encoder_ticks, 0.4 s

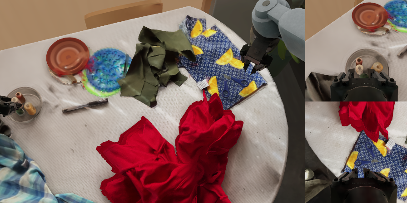R joints 45 42 -115 73 10 27 -56, 512 -446 100, -1 -1 -100, 77 64 -1, 15. L joints -28 -58 119 -52 -96 15 36, 683 264 52, 31 -36 -88, -74 -67 0, 36. Camera 85 26 1236, 36 -13 -93, -34 -94 0
2555,2521,744,2874,2160,2353,1414,15,1725,1389,3400,1460,957,2213,2459,36

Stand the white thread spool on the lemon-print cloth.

2559,2521,745,2875,2162,2353,1412,16,1724,1389,3400,1455,956,2216,2447,0
